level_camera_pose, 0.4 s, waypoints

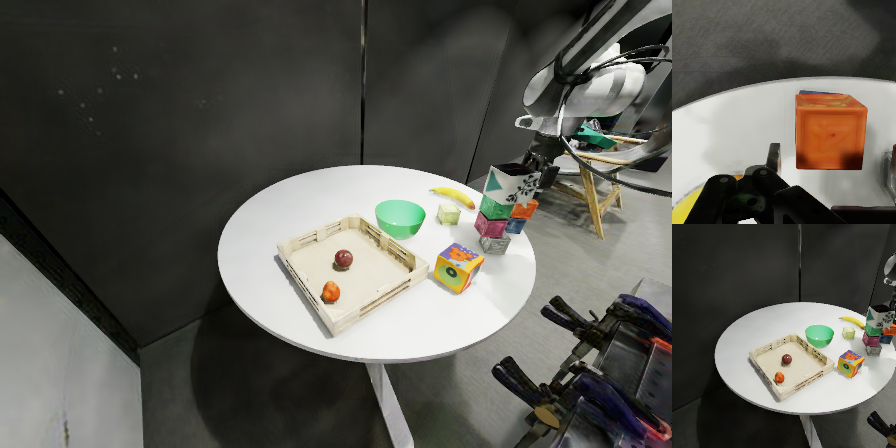R 549 344 638, 0 100 0, -26 0 -97, 80. Camera 476, -2 57 82, 100 4 0
R637586410500600500474500403080

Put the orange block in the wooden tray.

R637597409500600500474500403080
